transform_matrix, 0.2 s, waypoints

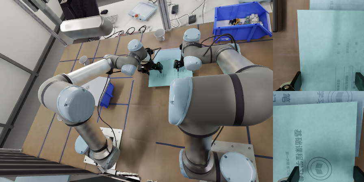R 543 -165 77, -1 15 -99, 5 -99 -15, 88. L 533 39 74, 1 -15 -99, 5 -99 15, 88. Camera 4 -215 927, 39 37 -84, 15 -93 -34
right matrix: 0.999 0.052 -0.011 0.543 0.054 -0.988 0.146 -0.165 -0.003 -0.146 -0.989 0.077; gripper: 0.088
left matrix: 0.999 0.053 0.011 0.533 0.054 -0.988 -0.148 0.039 0.003 0.148 -0.989 0.074; gripper: 0.088

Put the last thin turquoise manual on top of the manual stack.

right matrix: 0.999 0.046 -0.011 0.563 0.047 -0.987 0.154 -0.164 -0.003 -0.155 -0.988 0.076
left matrix: 0.999 0.039 0.010 0.556 0.040 -0.987 -0.157 0.034 0.004 0.158 -0.987 0.076; gripper: 0.087
